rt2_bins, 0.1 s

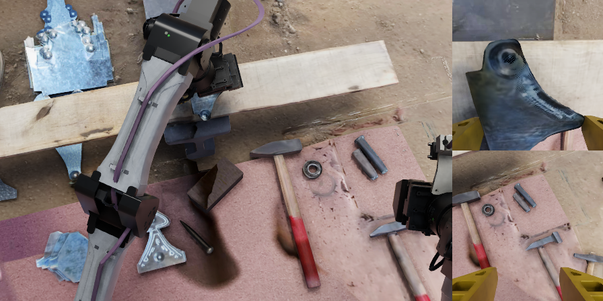R 275 -276 299, 49 -1 -87, 0 -100 1, 47. L 467 67 171, 17 -13 -98, 31 -93 18, 73. Camera 63 -9 1063, 31 3 -95, 11 -99 0

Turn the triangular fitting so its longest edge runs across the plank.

0 128 128 128 128 128 128 125 127 128 123 129 132 127 67
